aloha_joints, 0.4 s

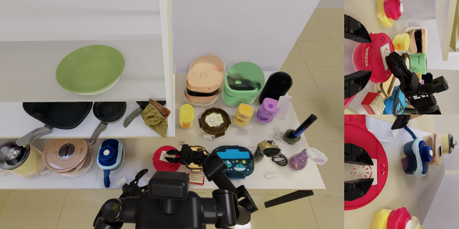R joints -6 -32 21 -141 -16 56 42, 352 28 120, 24 85 -46, 96 -27 1, 27. L joints 74 24 11 -150 11 -7 -21, 231 126 128, 76 -61 -21, -63 -78 0, 59. Camera -126 -30 1321, 55 2 -83, 2 -100 -2
[1.291, 0.423, 0.191, -2.626, 0.194, -0.121, -0.365, 0.56, -0.112, -0.564, 0.375, -2.468, -0.279, 0.976, 0.740, 0.25]

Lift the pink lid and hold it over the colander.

[1.291, 0.423, 0.191, -2.626, 0.194, -0.121, -0.365, 0.55, 0.052, -0.439, 0.370, -2.661, -0.210, 1.169, 0.463, 0.00]
